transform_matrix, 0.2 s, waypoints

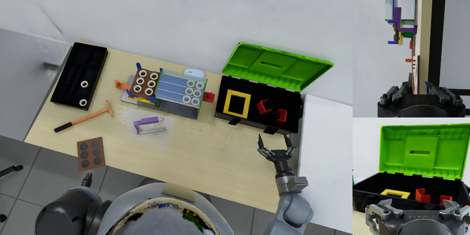R 419 -331 117, 93 27 -26, 28 -96 0, 103. L 56 394 8, 100 5 0, 0 -2 -100, 29. Camera 124 8 948, 30 8 -95, 25 -97 0
right matrix: 0.251 0.276 0.928 0.419 0.071 -0.961 0.267 -0.331 0.965 -0.001 -0.261 0.117; gripper: 0.103
left matrix: 0.054 -0.003 0.999 0.056 -0.998 -0.015 0.054 0.394 0.015 -1.000 -0.004 0.008; gripper: 0.029

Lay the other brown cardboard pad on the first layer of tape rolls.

left matrix: 0.062 0.002 0.998 0.056 -0.998 -0.009 0.062 0.391 0.009 -1.000 0.002 0.002
